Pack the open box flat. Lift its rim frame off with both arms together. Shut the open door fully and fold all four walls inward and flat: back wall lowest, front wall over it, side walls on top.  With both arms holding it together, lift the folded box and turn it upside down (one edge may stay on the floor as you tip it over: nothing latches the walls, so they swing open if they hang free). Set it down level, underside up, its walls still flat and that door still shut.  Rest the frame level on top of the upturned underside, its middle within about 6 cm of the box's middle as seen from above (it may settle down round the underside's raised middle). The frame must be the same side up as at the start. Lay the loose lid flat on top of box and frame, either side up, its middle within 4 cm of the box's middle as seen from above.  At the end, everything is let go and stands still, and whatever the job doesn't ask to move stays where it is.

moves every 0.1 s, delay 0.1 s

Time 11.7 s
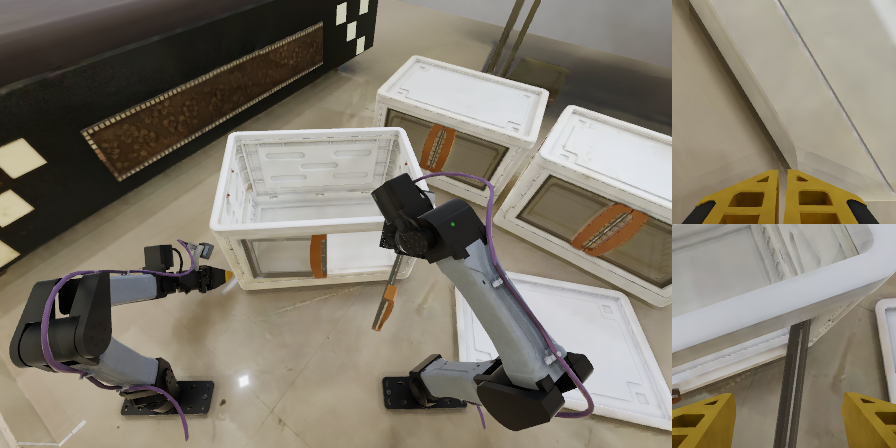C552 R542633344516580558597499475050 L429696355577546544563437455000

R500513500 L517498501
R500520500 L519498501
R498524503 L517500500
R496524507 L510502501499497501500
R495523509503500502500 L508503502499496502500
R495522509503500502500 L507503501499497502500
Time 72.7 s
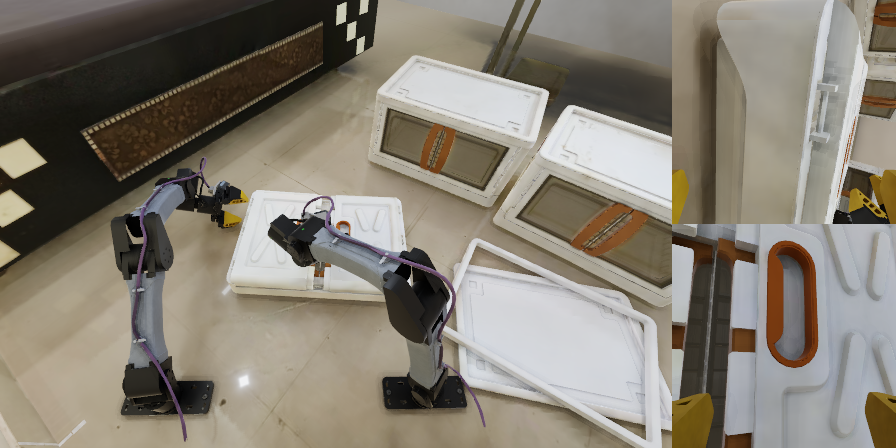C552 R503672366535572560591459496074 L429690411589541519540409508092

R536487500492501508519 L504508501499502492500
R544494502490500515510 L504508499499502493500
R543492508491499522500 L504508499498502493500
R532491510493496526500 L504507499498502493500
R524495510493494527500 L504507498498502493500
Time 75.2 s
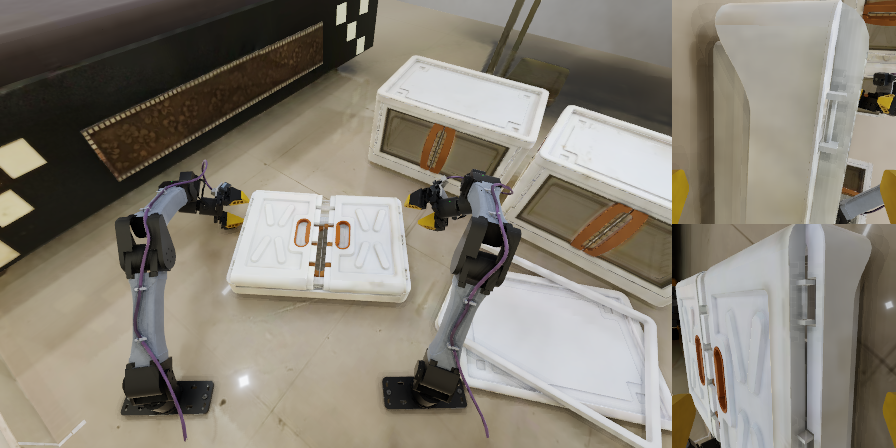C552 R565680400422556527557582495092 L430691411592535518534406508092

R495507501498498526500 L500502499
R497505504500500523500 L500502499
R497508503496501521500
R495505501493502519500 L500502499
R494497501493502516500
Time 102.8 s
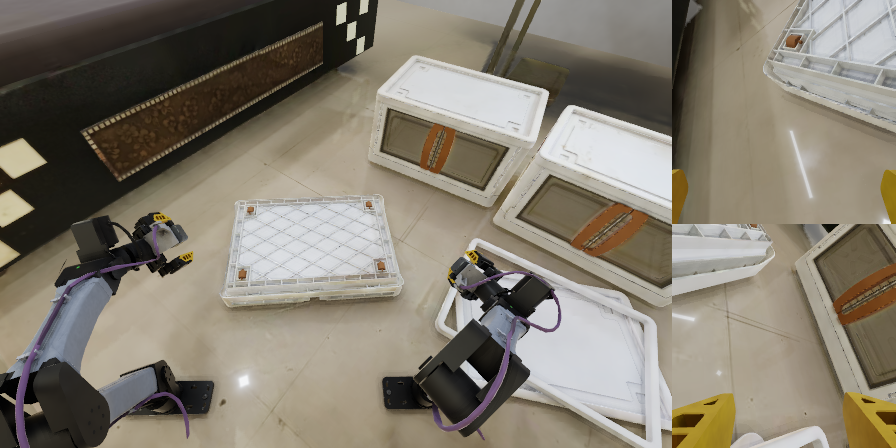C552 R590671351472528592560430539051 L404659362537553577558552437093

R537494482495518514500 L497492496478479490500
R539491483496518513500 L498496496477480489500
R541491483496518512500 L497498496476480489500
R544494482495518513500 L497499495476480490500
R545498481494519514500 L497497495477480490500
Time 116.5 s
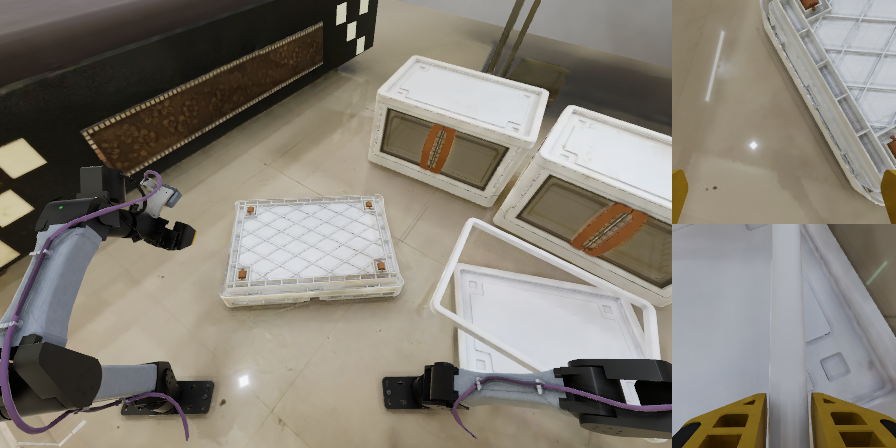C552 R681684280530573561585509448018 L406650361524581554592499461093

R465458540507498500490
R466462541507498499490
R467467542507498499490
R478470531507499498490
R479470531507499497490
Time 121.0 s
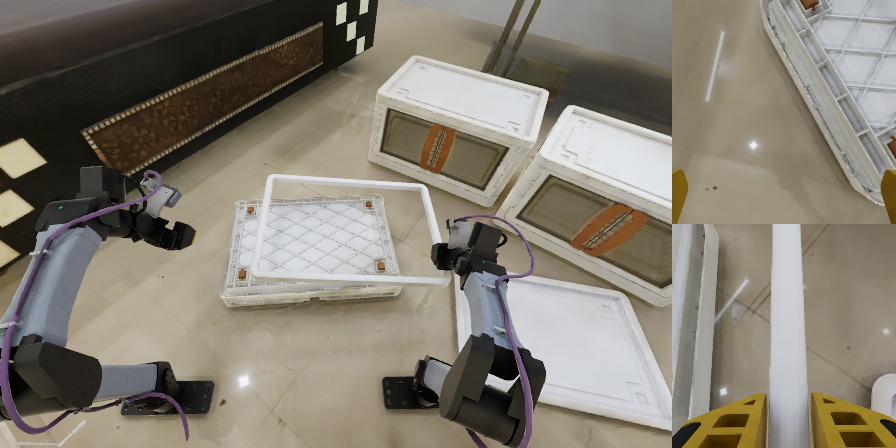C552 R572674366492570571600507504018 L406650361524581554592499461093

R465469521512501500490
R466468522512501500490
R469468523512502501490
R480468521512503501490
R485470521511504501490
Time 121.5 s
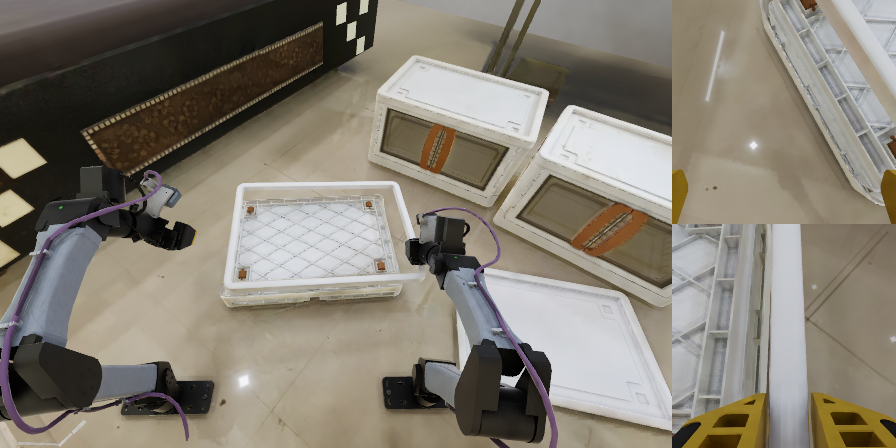C552 R558675368488570570599506511018 L406650361524581554592499461093

R487471522511504501490
R486469522511504501490
R489468522511504501490
R493467522510504501490
R498465521511505502490
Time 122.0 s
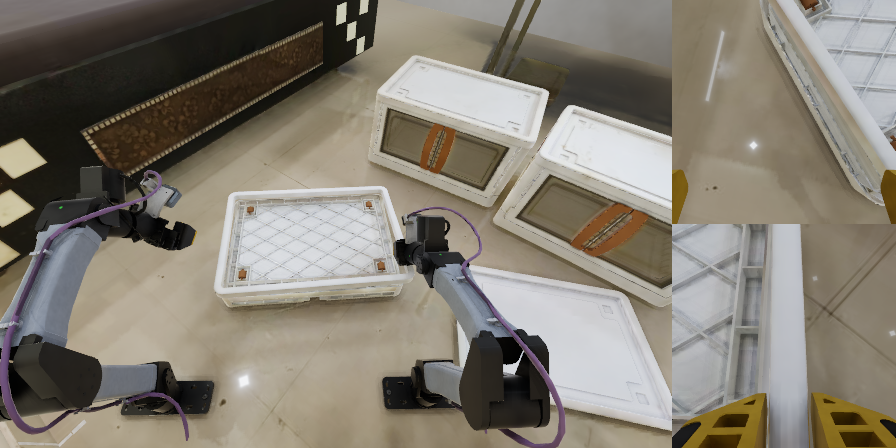C552 R552678369490573567599503512018 L406650361524581554592499461093

R498467519510505502490
R497470517509504502490
R496471517508504502490
R496474516507504502490
R496475515506504502490
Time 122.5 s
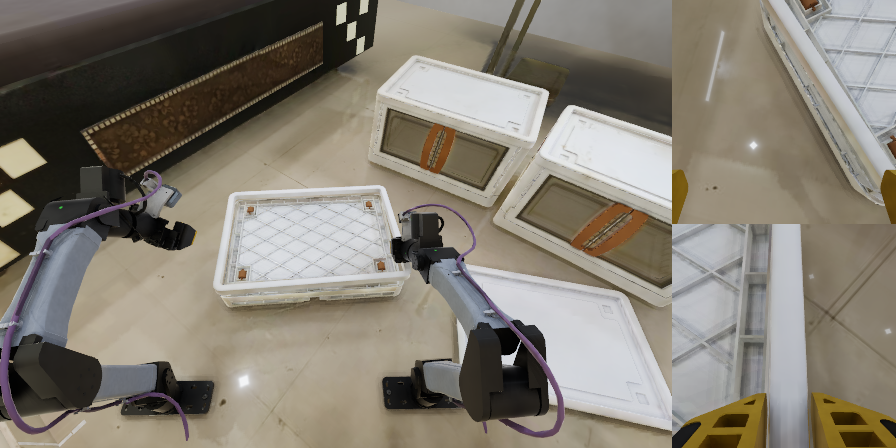C552 R551678371492574566599502511018 L406650361524581554592499461093

R496475513506504502490
R498473513507504502490
R499473511507503502490
R500472512508503503490
R499471512508503503490
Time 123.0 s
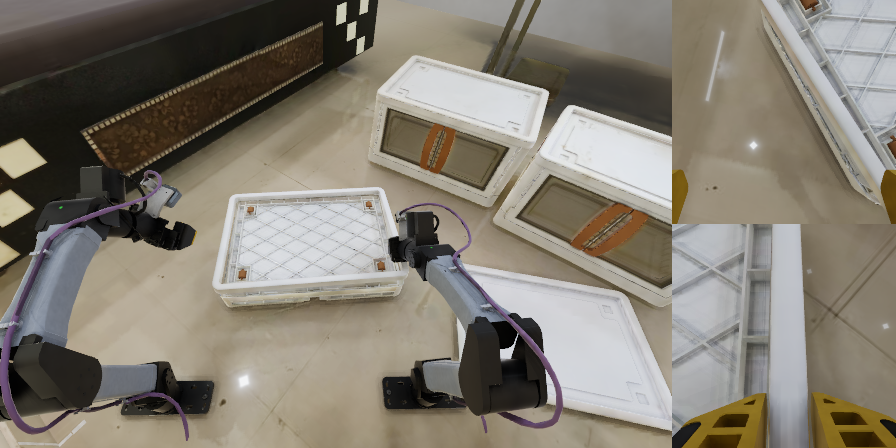C552 R550679371493576565599501510018 L406650361524581554592499461093

R499471513509503503490
R499471513509503503490
R499471513509503503490
R499471513509503503490
R499471513509503503490
R499471513509503503490
R499471513509503503490
R499473512508502503490
R500480508506502502490
R500487504504501501490
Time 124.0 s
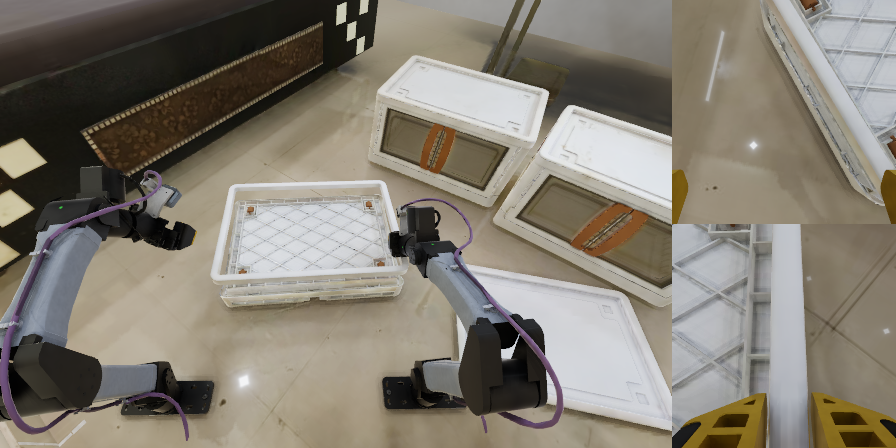C552 R549674373493573568600502508018 L406650361524581554592499461093

R500492502503501501490
R500492502503500501490
R500492501503500500490
R500492501503500500490
R500492501503500500490
R500492501503500500490
R500492501503500500490
R500492501503500500490
R500492501503500500490
R500492501503500500490
R500493501
R500495502
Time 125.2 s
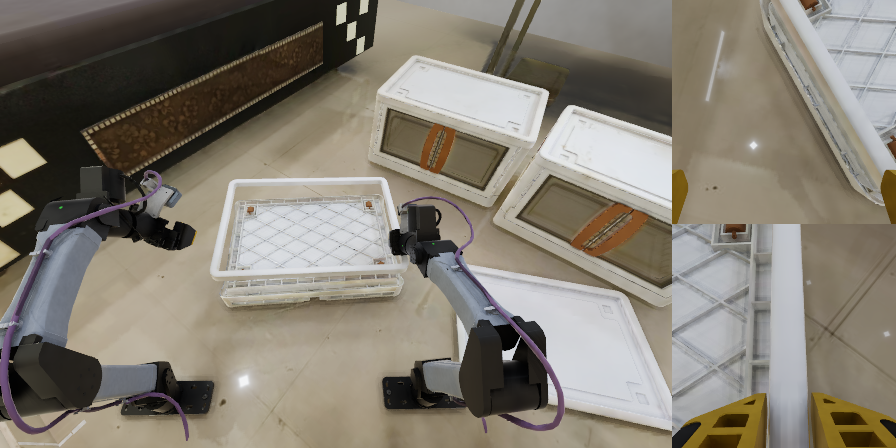C552 R549673373493572570600503508018 L406650361524581554592499461093

R500498502
R500499502
R500499502
R500499502
R500499502
R500499502
R500499502
R500499502
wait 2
R501503501
R501507499499500499490
R501511497498500498490
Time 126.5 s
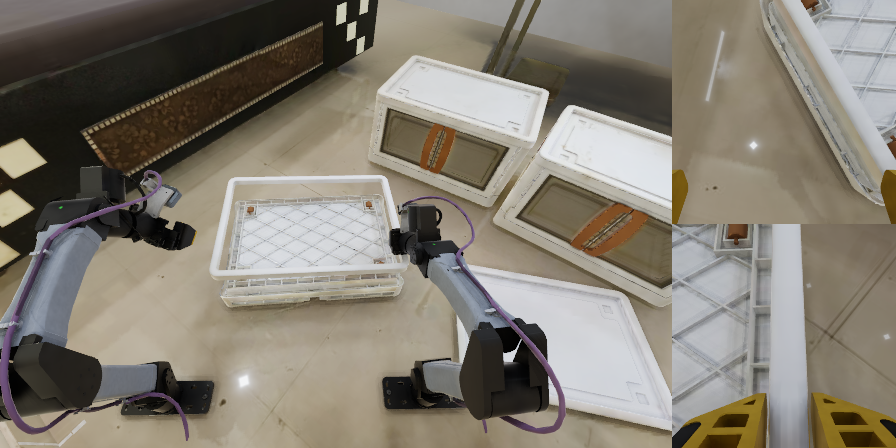C552 R549672374493571571600503508018 L406650361524581554592499461093

R502516495496500497490
R502520494495500496490
R502524492495499496490
R502528491494499496490
R502532490493499495490
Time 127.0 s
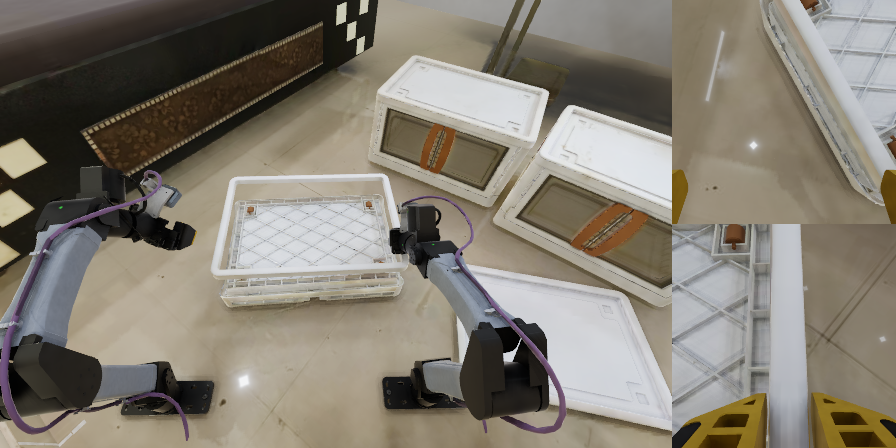C552 R550673374494570571600501507018 L406650361524581554592499461093

R503532490493499496490
R503531490493499496490
R505532490493499497490
R506532490494499497490
R506532489495499498490
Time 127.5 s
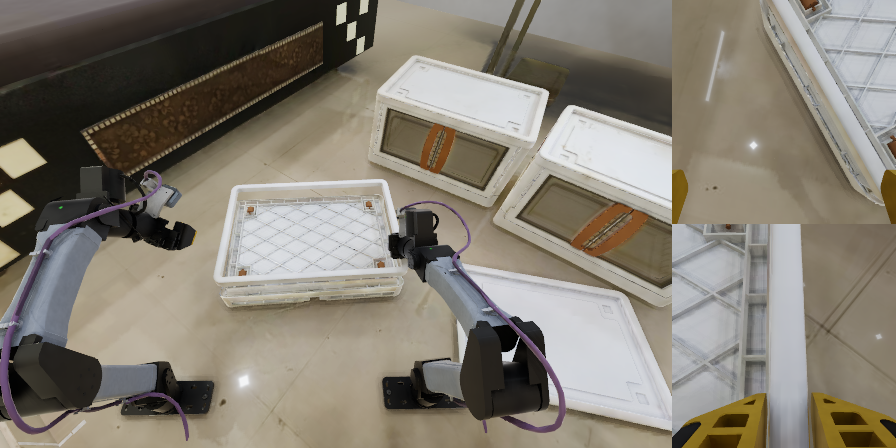C552 R550677373496571570600499508018 L406650361524581554592499461093

R507531489496499498490
R507529488497499498490
R508526488
R507522488497499498490
R507519489496499497490
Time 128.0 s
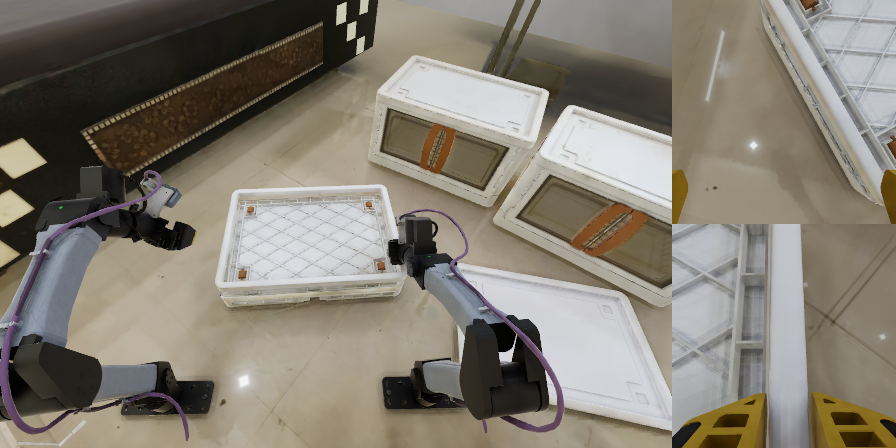C552 R550681372494570571600501508018 L406650361524581554592499461093

R507518489496499496525
R507519489495499496525
R507519488495499496521
R507522486493499496500
R507523485492499496500
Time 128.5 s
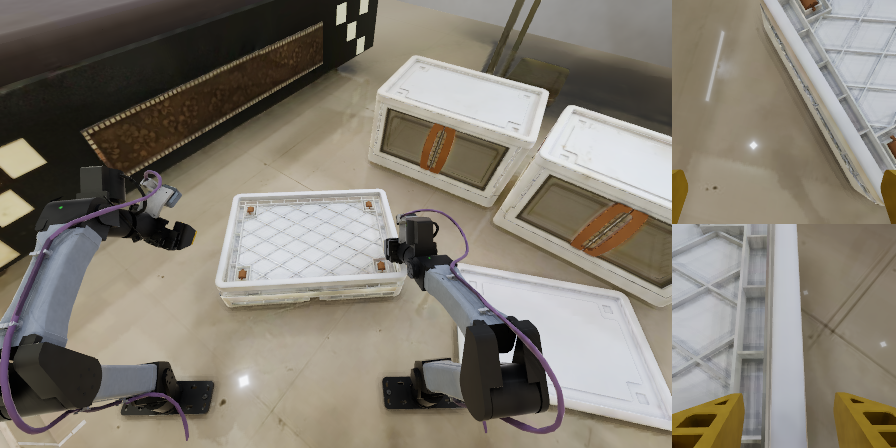C552 R550680373494568573600501508042 L406650361524581554592499461093

R507524484492499496500
R507511484491499496500
R507497483491499496500
R507485483491499496500
R506477484491499496500
R514481482487502496526
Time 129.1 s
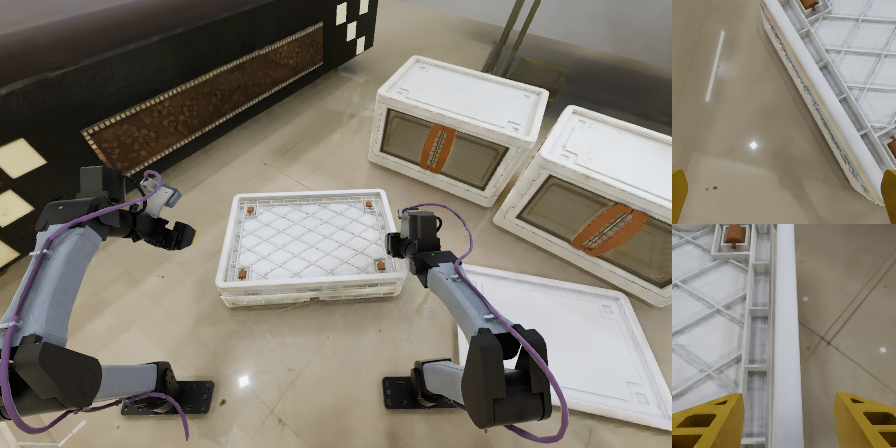C552 R550669374493564577600501508042 L406650361524581554592499461093

R522489479483504497526
R536507475478509497513
R544522471474512499500
R543535470472512499500
R542540469471512501500
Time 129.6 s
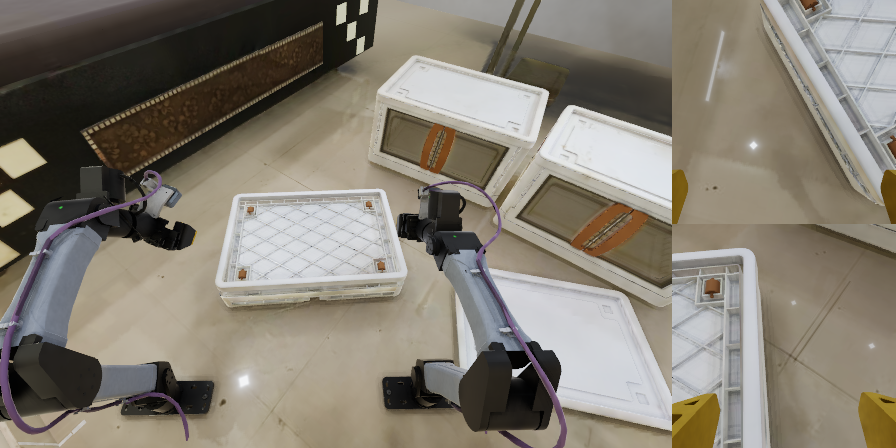C552 R564657374505569572600501492067 L406650361524581554592499461093

R541540468471512503500
R538536468473512503500
R537534466473512505500
R535533464473512507500
R532533463474512507500
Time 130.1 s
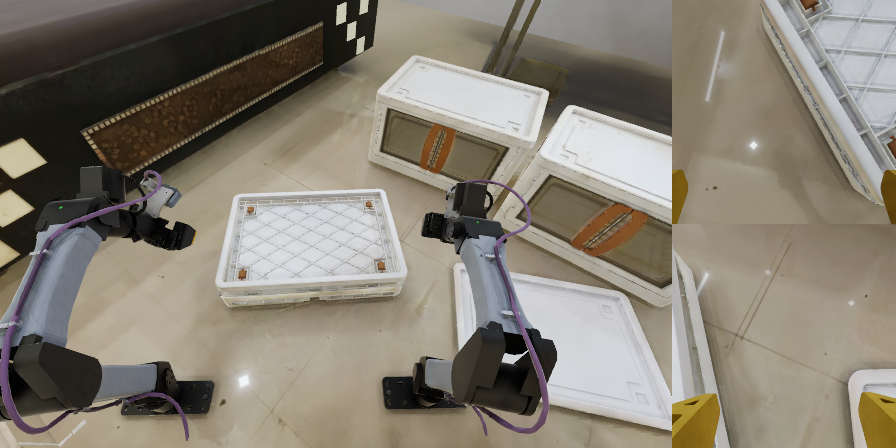C552 R581659370516578560597500475067 L406650361524581554592499461093

R525533462475510508500
R518533462476509509500
R518531462476509510500
R518530462477509510500
R522529460477511511500
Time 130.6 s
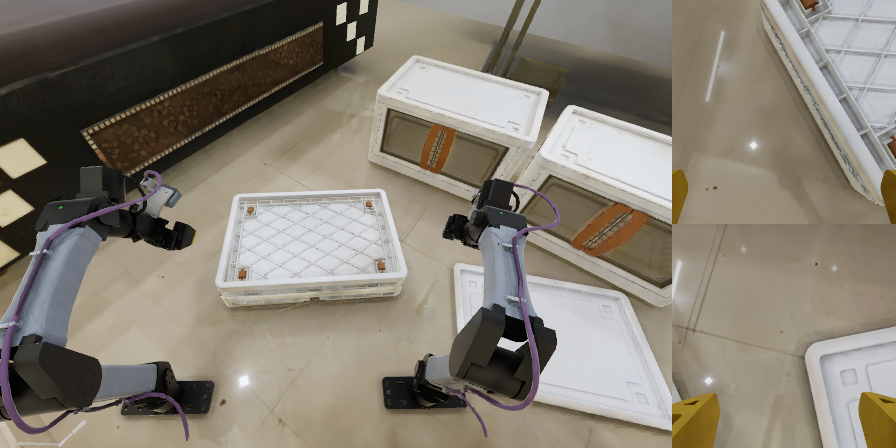C552 R595660364522586547591500458067 L406650361524581554592499461093

R526528457477513513500
R523527459479512513500
R521527457479513514500
R518527455480513515500
R515526457481512515500
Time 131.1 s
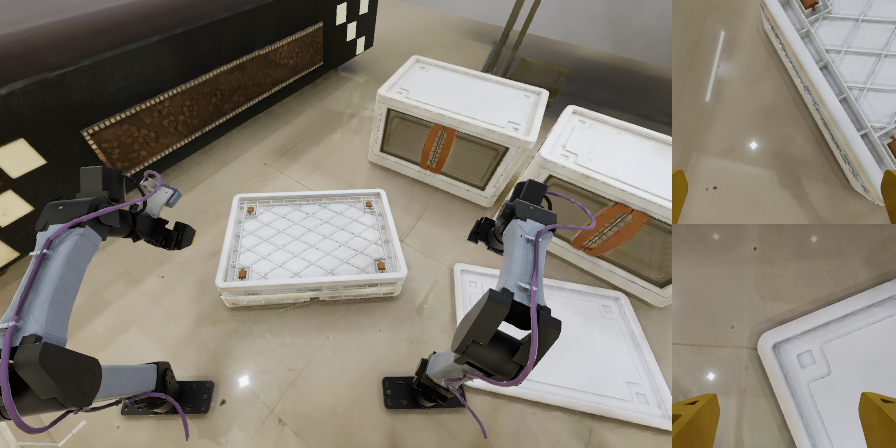C552 R609661358525590535582500442067 L406650361524581554592499461093

R514526454481512517500
R513527452481512518500
R510526454482512518500
R508528451483512519500
R505530450483513520500
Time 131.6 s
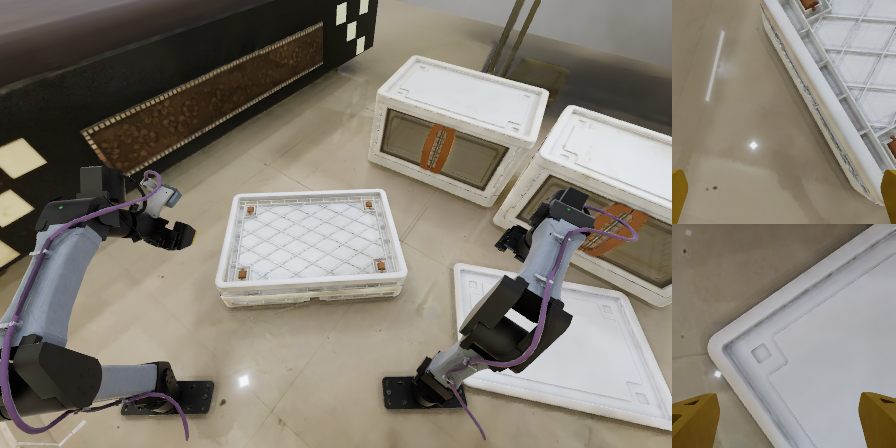C552 R624662347525594523567501426067 L406650361524581554592499461093

R503529452484512520500
R502531451485512521500
R500532450485512522500
R498531451486512522500
R496531450487513523500
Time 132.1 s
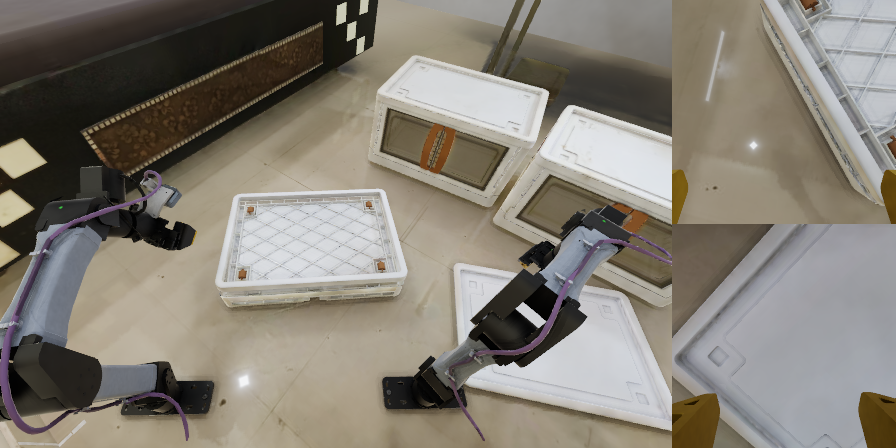C552 R635665335521597514553501415067 L406650361524581554592499461093

R493531449488513524500
R490530452489512524500
R488530450490512524500
R486530450491513525500
R484528453492512525500
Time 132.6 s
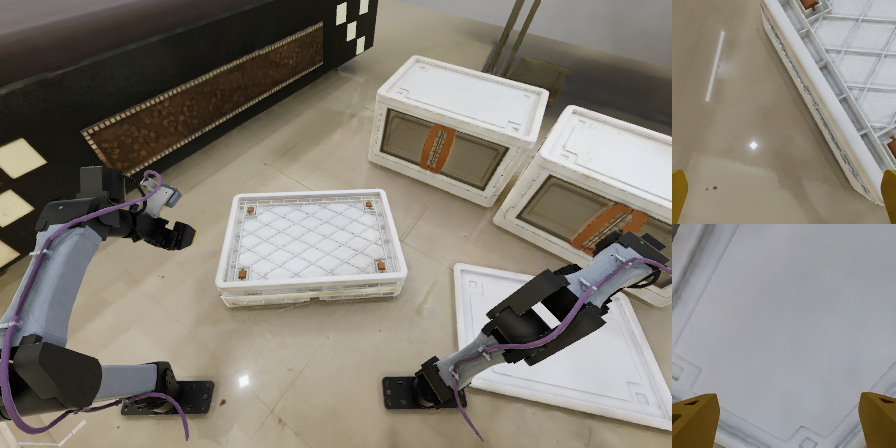C552 R644670320515599506535500406067 L406650361524581554592499461093

R482528452493513526500
R479529452494513527500
R477528455495512527500
R476528454496513526500
R476528455497513526500
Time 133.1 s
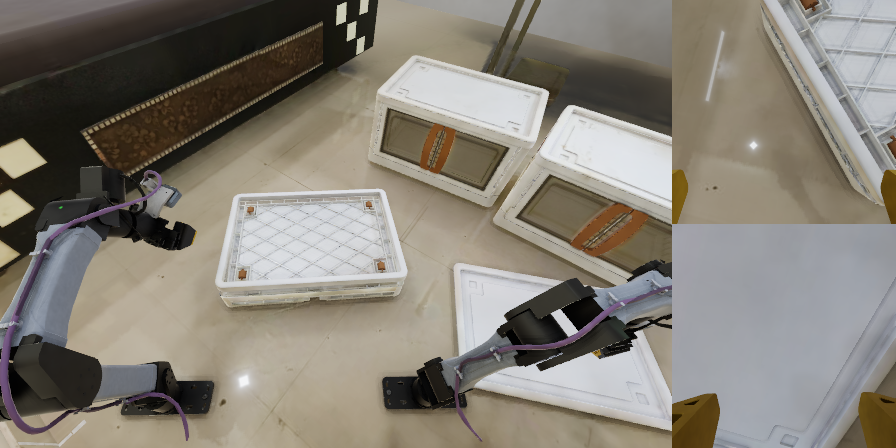C552 R651675304507600502516500401067 L406650361524581554592499461093

R475527458498512525500
R474528458499512525500
R472530459500513525500
R471529461501512525500
R470528464502511524500
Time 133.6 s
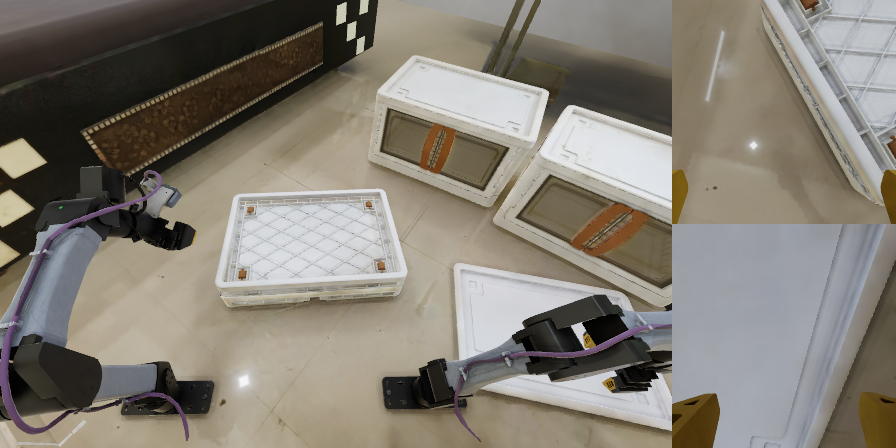C552 R655682286500600500494500400067 L406650361524581554592499461093

R469526471502509524500
R468523478503507523500
R469521483503506522500
R467520487503505522500
R466519489504504522500
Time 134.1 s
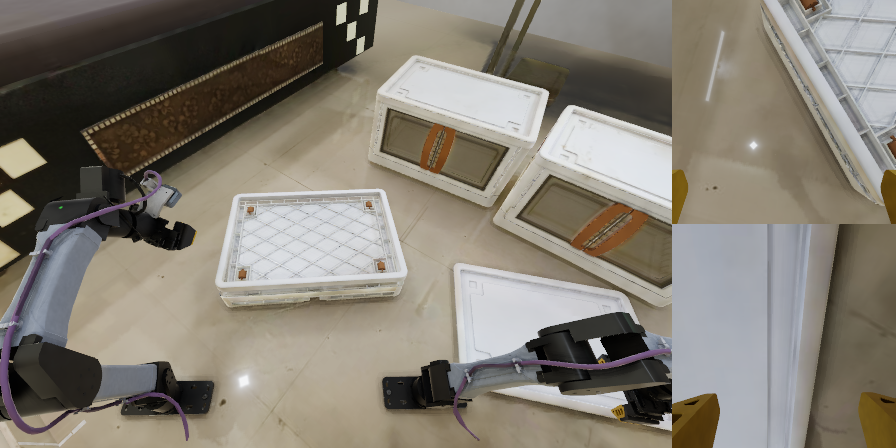C552 R657685277497600501484500401067 L406650361524581554592499461093

R465518492504503522500
R464517494504502521500
R466516498504501520500
R469516500504500518500
R472517501504500517500
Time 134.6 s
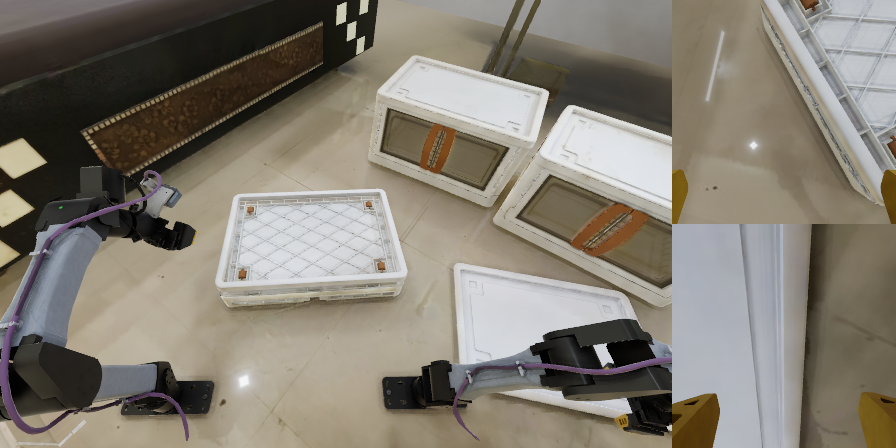C552 R658686274497600501481500402067 L406650361524581554592499461093

R472517501504500517500
R472517501503500517500
R472517501503500517500
R472517501503500517500
R472517501503500517500
R472517501503500517500
R473514501503500516500
R473510501503500515500
R473509501503500514500
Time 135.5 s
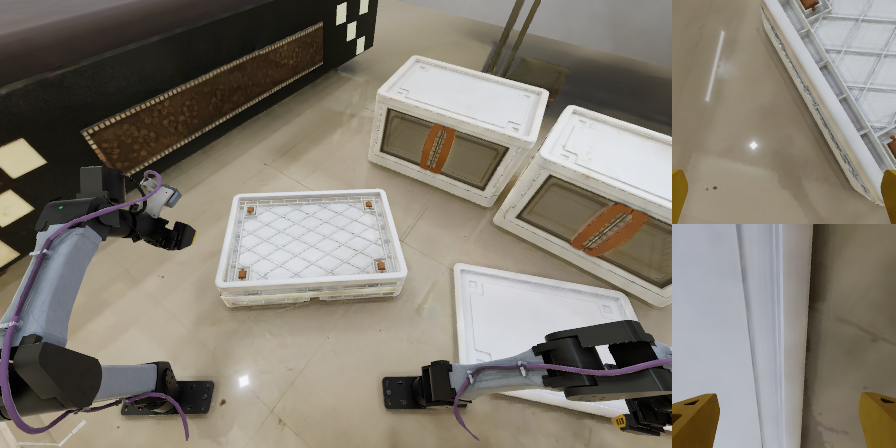C552 R658688274495600501481500402067 L406650361524581554592499461093

R473509501503499514500
R473509501503499514500
R473509501503499514500
R473509501503499514500
R473509501503499514500
R473509502503499514500
R475507503503499513500
R478505504502499511500
R480503503502499510500
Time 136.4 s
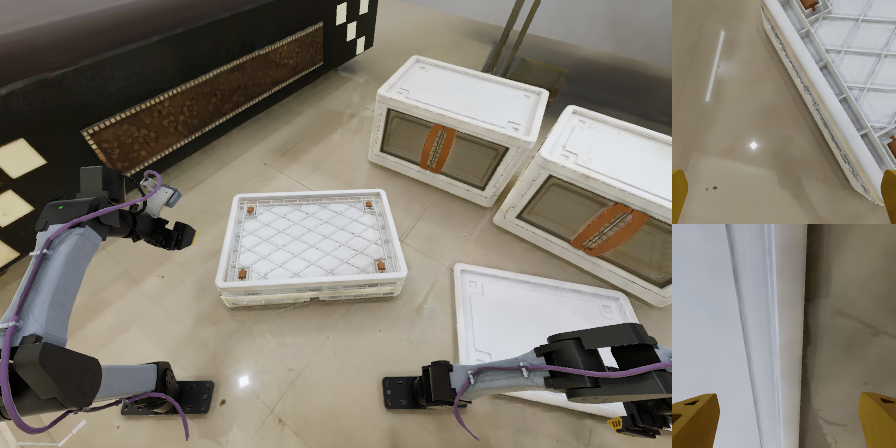C552 R656690273490600502480500402067 L406650361524581554592499461093

R481503503501499509500
R481503503501499509500
R482502503501499508500
R482502503501499509500
R482502503501499509500
R482502503501499508500
R483502502501499508500
R483502503501499508500
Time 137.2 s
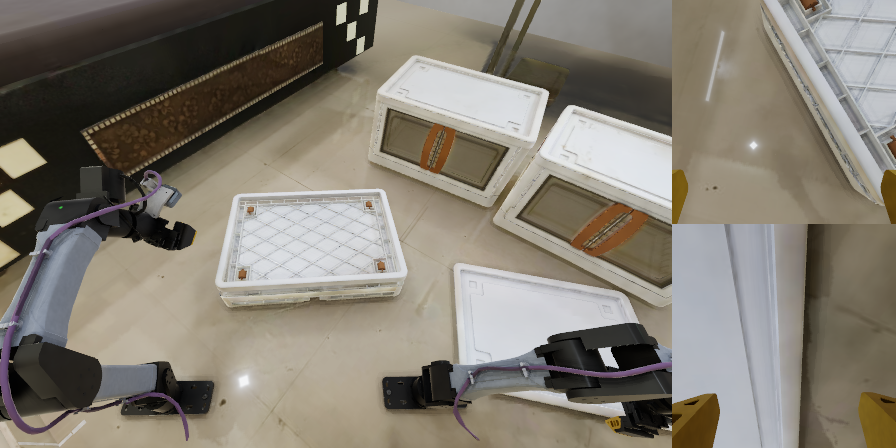C552 R656690274489599502480500402067 L406650361524581554592499461093

R483502502501499508500
R483502503501499508500
R483502503501499508500
R483502502501499508500
R483502502501499508500 L515503499496502500460
R483502503501499508500 L530506498492504500460
R483502502501499508500 L540509496488505500460
R483502503501499508500 L544511496486504500460
R483502503501499508500 L541512495485502500460
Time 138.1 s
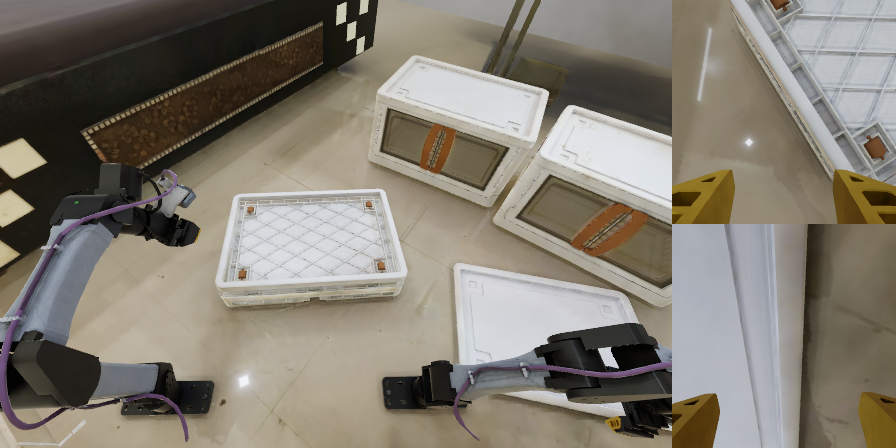C552 R656690274489599502480500402067 L417651361528584546589495454026

R483502503501499508500 L539512494485501501475
R483502502501499508500 L539512493484501501493
R483502502501499508500 L540512493484502501500
R484502502501499507500 L539513492484502502500
R486502502501499507500 L540513492484502502500
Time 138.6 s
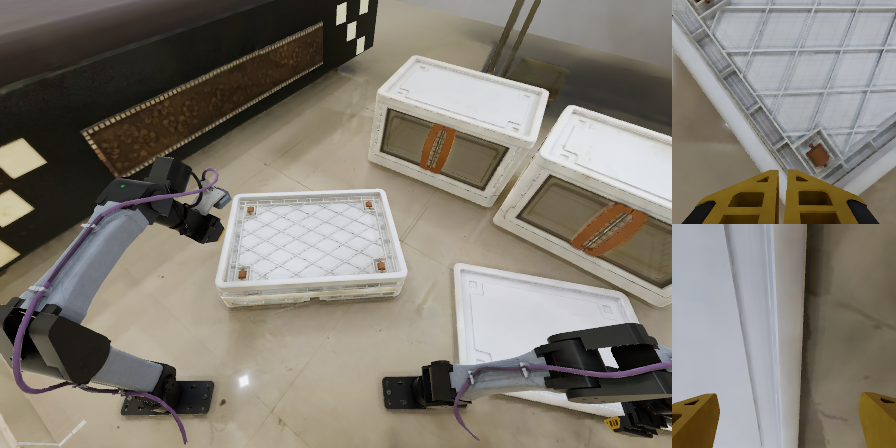C552 R655690274488599503480500402067 L435655361533590530584487448000

R486502502501499506500 L540513491484502502500
R487501502501499506500 L540513491484502502500
R487501502501499506500 L540514490484502503500
R488501502501499506500 L541515489484503503500
R488501502501499506500 L541514489484503502500
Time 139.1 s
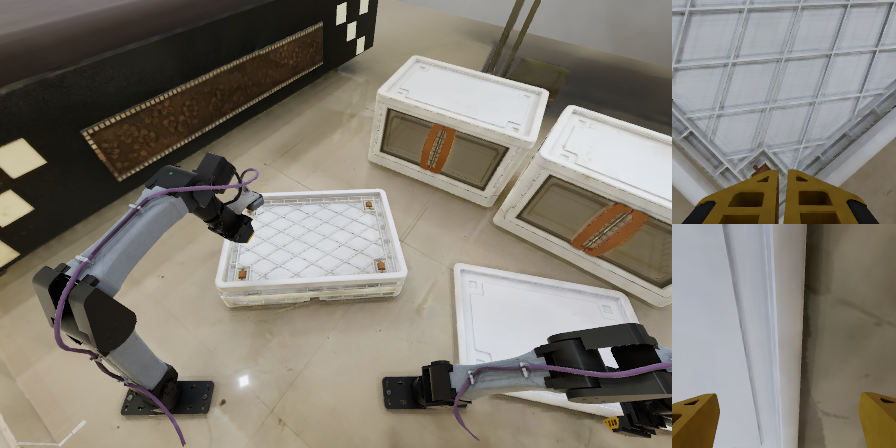C552 R654690274487599503480500402067 L454659361533593513580479444000

R488501502501499505500 L541516488485502502500
R489501502501499505500 L542517487485502501500
R489501502501499505500 L536516486487501501500
R489501502501499505500 L536517487488501501500
R489501502501499505500 L536519488490500501500
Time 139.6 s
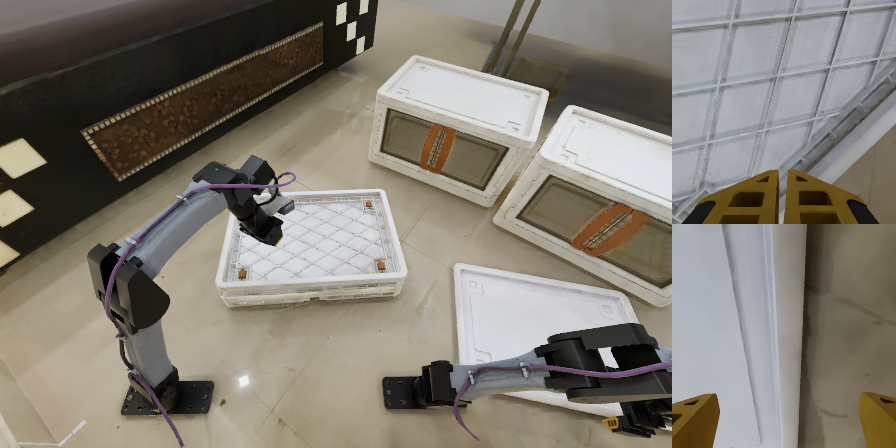C552 R654690274487599503480500402067 L468663360534594503578474443000

R489501502501499505500 L540522489492499501500
R489501502501499505500 L540524489493499502500
R492501501501499504500 L530519493495498501500
R495500501 L528515498497498500500
R497500500 L526514500498497500500
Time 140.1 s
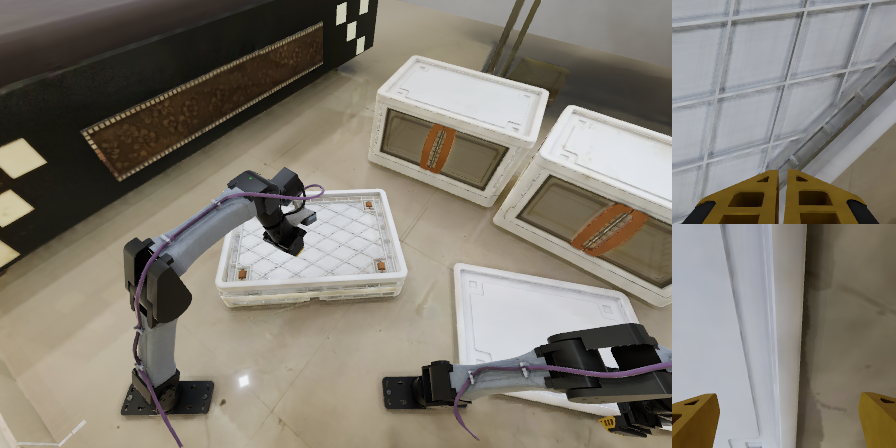C552 R652690274483599503481500402067 L480670356532595496577471444000

R498500500 L527514501
L525516499
L521514499
L517512500499497501500
L516510501499496500500
